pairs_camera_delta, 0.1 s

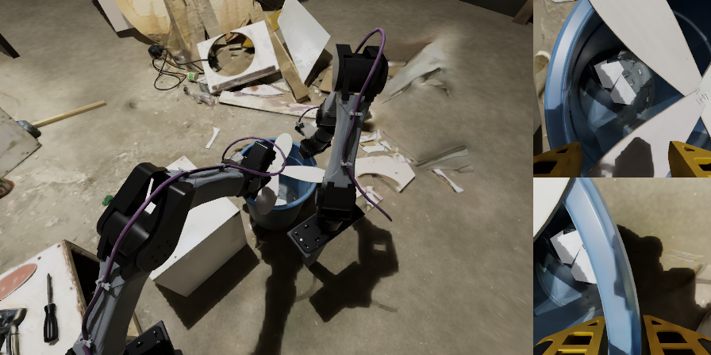R 154 -90 953, -27 37 89, 82 -39 42, 16. L -43 14 796, 2 2 100, 75 -66 0, 48. Camera 697, -1 -55 -84

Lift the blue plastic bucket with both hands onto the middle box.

R: position x=+7 y=-7 z=+2 rotation rx=+1.0 ry=+0.9 rz=-0.7 grip=-16 | L: rotation rx=-0.1 ry=+0.1 rz=+0.0 grip=+1
